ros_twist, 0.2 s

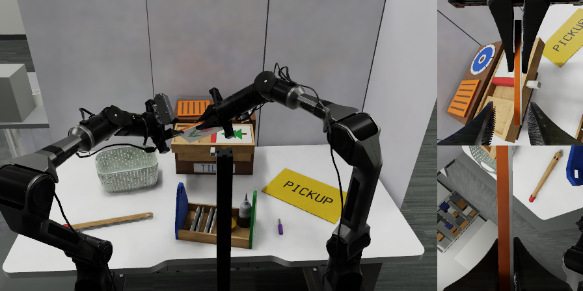R 289 41 338, 17 80 -58, -74 -28 -61, 8. L 268 105 342, 63 -65 -43, -72 -28 -63, 29. Camera -657 28 870, 84 -3 -54, -4 -100 0

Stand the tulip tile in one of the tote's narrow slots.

right_twist: {linear: {x: -0.078, y: -0.032, z: -0.094}, angular: {x: -0.40, y: -0.04, z: 0.16}}
right_gripper: {position: 0.000}
left_twist: {linear: {x: -0.006, y: 0.009, z: 0.005}, angular: {x: -0.84, y: 0.86, z: 0.56}}
left_gripper: {position: 0.030}
